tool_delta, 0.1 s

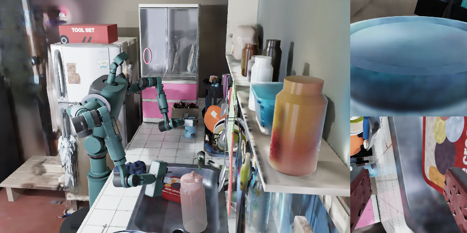R -32 785 1308, 48 41 78, -20 91 -35, 41. L 106 769 2015, 43 26 86, 90 -9 -42, 85. Camera 972, 0 34 94, 100 0 0

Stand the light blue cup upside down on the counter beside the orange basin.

R500500500500500500499 L508500494500500500501
